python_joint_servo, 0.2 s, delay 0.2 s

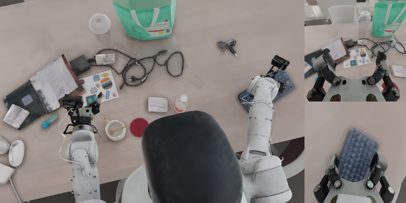R joints -80 -73 114 -83 -92 27 57, 358 -612 21, 24 -63 -74, -76 -59 26, 101. L joints 103 -80 -90 -122 78 -3 -25, 456 239 216, 95 -14 -27, -15 -99 1, 120. Camera 101 50 1332, 23 -6 -97, -25 -97 0
right.servo_j([-1.404, -1.274, 1.985, -1.446, -1.607, 0.478, 0.996])
right.gripper.move(0.101)
left.servo_j([1.791, -1.398, -1.567, -2.123, 1.364, -0.052, -0.445])
left.gripper.move(0.120)

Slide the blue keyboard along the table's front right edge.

right.servo_j([-1.448, -1.293, 2.018, -1.484, -1.612, 0.512, 1.007])
right.gripper.move(0.100)
